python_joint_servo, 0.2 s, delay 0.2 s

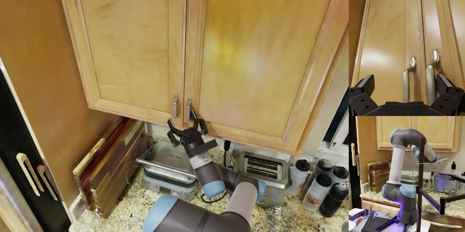R joints -188 -74 104 -261 -47 40, 529 235 605, 55 61 57, 75 -67 0, 85. Camera -208 11 1226, 74 25 -63, 32 -95 0
arm.servo_j([-3.273, -1.295, 1.810, -4.547, -0.828, 0.701])
arm.gripper.move(0.085)

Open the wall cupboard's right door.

arm.servo_j([-3.353, -1.387, 1.906, -4.746, -0.754, 0.945])
